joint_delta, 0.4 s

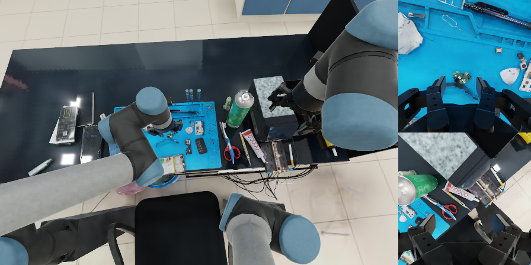R joints -204 -117 117 -88 -91 19, 320 -398 289, -4 0 -100, -67 -74 3, 85. L joints -242 -67 109 -133 -90 -71, 383 -25 39, 1 0 -100, 15 -99 0, 47. Camera 138 -138 755, 31 -2 -95, -7 -100 0

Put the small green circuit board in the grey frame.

L507506491505496532501
